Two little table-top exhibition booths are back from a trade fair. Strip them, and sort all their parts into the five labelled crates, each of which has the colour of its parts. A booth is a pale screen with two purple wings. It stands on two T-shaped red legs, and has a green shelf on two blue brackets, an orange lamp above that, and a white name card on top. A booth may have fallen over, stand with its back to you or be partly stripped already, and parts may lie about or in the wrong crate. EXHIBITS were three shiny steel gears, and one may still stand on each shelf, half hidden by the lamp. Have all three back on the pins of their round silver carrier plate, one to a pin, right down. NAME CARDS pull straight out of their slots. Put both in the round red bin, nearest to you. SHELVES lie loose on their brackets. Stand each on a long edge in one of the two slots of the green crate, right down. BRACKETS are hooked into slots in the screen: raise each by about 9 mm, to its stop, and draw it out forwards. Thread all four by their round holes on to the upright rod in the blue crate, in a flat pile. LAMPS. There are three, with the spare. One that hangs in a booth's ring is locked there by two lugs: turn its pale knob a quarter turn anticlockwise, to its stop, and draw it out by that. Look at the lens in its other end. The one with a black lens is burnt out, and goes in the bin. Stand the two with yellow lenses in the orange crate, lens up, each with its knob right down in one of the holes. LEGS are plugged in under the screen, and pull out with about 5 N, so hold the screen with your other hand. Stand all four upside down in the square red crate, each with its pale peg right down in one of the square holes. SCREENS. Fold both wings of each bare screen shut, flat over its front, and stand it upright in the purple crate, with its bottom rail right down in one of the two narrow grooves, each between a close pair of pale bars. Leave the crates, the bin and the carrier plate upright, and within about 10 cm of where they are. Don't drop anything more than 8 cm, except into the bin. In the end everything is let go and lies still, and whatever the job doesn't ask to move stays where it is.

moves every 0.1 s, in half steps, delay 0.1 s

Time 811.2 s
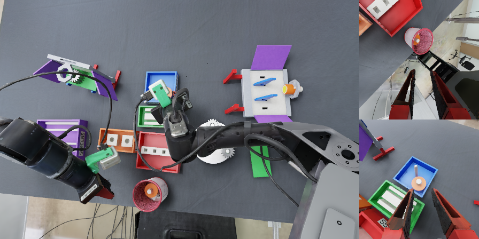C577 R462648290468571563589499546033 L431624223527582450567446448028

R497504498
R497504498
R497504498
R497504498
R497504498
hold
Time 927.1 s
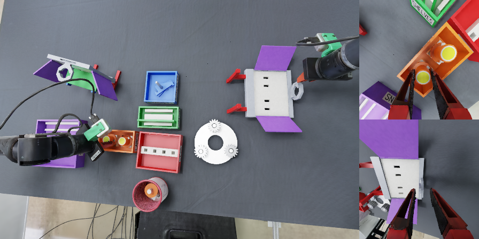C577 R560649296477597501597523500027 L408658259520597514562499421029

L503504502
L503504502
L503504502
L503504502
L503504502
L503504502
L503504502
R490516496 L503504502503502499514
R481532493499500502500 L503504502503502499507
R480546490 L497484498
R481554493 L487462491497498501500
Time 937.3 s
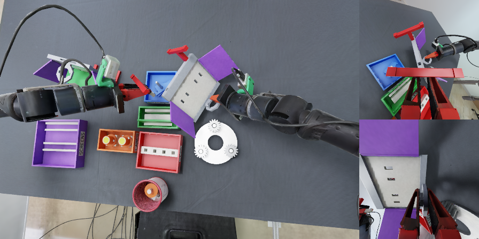C577 R497654287434568533553573457011 L454624283580555524551459424012

L477546395546552510490
L477552395544552509490
L477562398541550510490
L476570400541548510490
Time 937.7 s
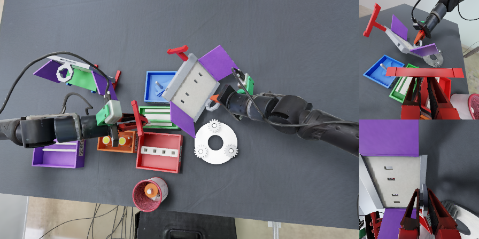C577 R497654287434568533553573457011 L450633266582556514522491403013

L481574410535542508490
L484576421526536507490
L492566445517524504490
L499558461509514501490
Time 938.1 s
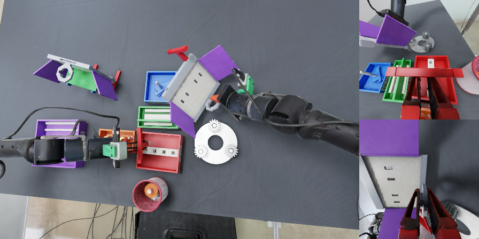C577 R497654287434568533553573457011 L447647251582558505494517402013

L502544478503508499490
L504536486
L504526490
L508520488
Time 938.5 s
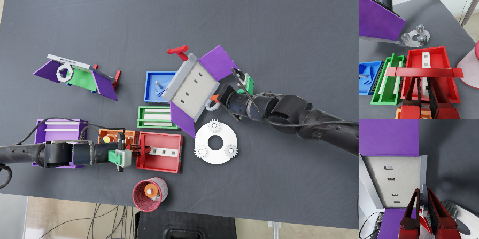C577 R497654287434568533553573457011 L446653250581558505492519402013

L509514489
L508510491
L508504491
L508502491
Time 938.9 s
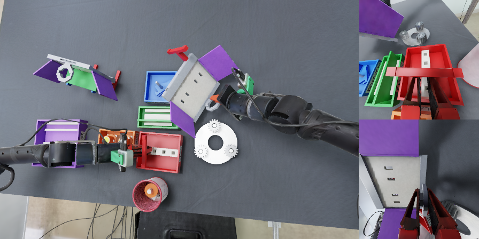C577 R497654287434568533553573457011 L446655250581558505492519402013

L508500491
L506500490
L506500490
L505500492
L505500496
hold
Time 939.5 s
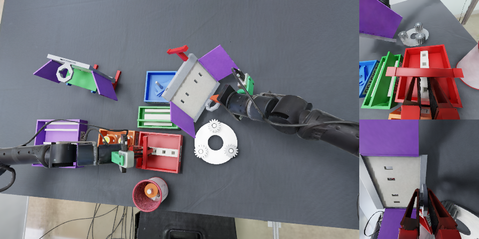C577 R497654287434568533553573457011 L447655249582558504492518402013

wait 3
L500504500
L501508498
L499510497501498498490
L499508497
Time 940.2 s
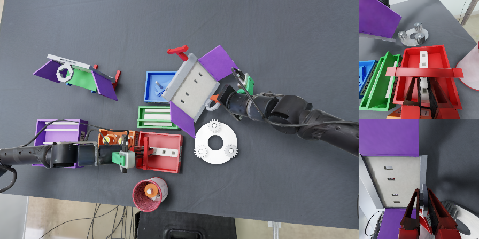C577 R497654287434568533553573457011 L447656248582557504492517402013

L498506499
L494504501
L490502501
L487502499
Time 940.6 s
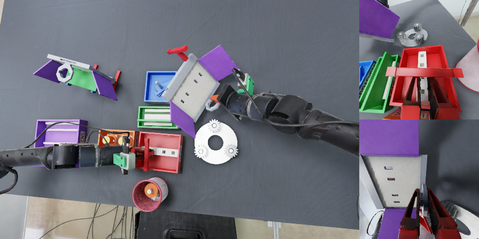C577 R497654287434568533553573457011 L448656247583556503492517402013

L485504498
L485506498
L492506502496500507490
L495508504492500512490
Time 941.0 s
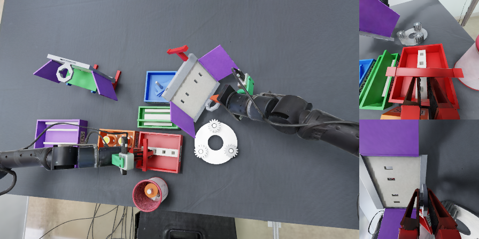C577 R497654287434568533553573457011 L446657247583556504493517402013

L497508505495500511490
L498510506493500515490
L500510507486500517490
L501508506490500515490
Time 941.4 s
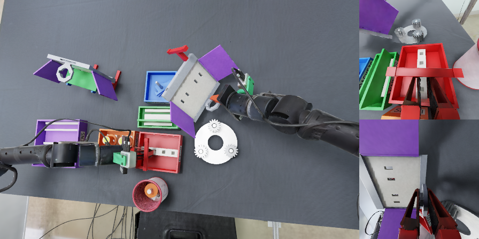C577 R497654287434568533553573457011 L447657247578563499491510401013

L501510506490500515490
L501512506488500519490
L500510504490500515490
L501510503496500507490
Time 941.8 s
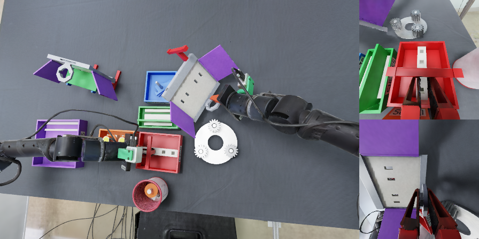C577 R497654287434568533553573457011 L448659248571570495491502400013

L499512502
L497512501
L498514499498500503490
L497510501
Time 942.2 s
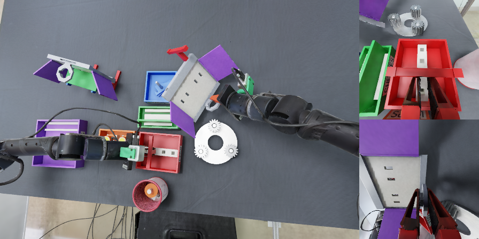C577 R497654287434568533553573457011 L448661248571570494491500400013

L497506501
L497504501
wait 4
R502496489502504497490 L497502501502500501514
R503492476502506494490 L497502501502500501507
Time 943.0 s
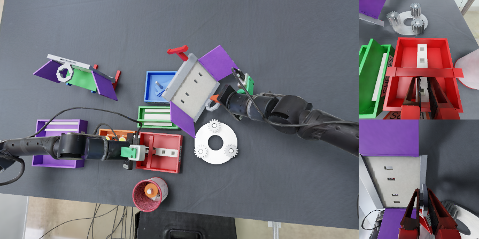C577 R496654287435568534553573456011 L448661248571571494491500400014

R501486451504508490490 L480482502
R509484437504514486490 L465460506
R508474413505516482490 L452436517485482493500
R506470397507520478490 L450420527471466486500
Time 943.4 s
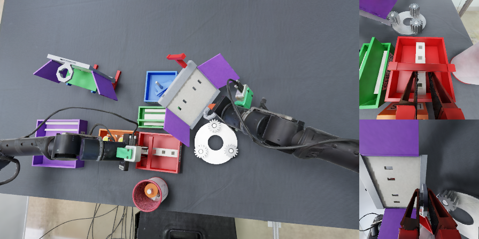C577 R495650276445572541555569452011 L443656248571570492495494400019

R504470405507518481490 L456414539461454480512
R502476418505514484490 L467412545455448478512
R505488456501508491490 L481414556453446477506
R502496482 L494414565453446477500
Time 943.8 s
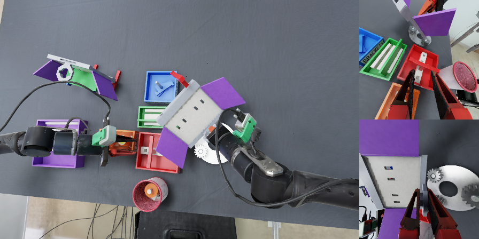C577 R495645261457576549557565450011 L438638256584554499529454416030

R506500499 L524418577459452479500
R507500500 L550422586465460480500
R507500500 L576436593476470482500
L592446594484478485500
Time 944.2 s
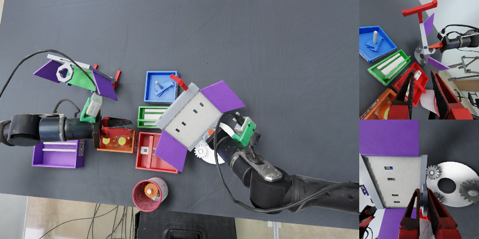C577 R496646261457576549557565449011 L447626273589545511543429444030

L602460589488486490500
L607466585493492493500
L594482560497496493500
L581494537
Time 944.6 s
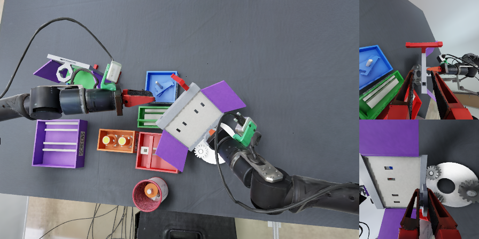C577 R496646261457576549557565449011 L463622288589543515544425451030

L545498515
L519494503
L504492500
L501494503
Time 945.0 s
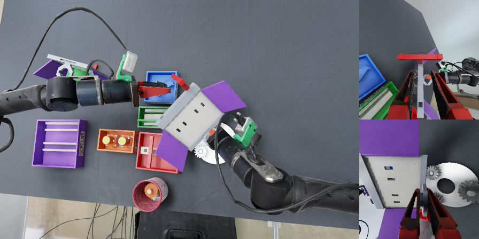C577 R496646261458576549557565449011 L469622290590542514543425451030

L499494502
L499494502
L499494502
hold
hold
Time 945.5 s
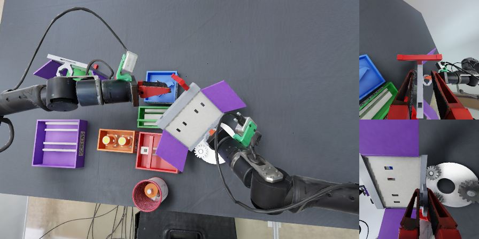C577 R496646261458576549557565449011 L469622290590541514543424451030

L504508505497498501500
L508518510493496503500
L531524510
L557528508
L560528498
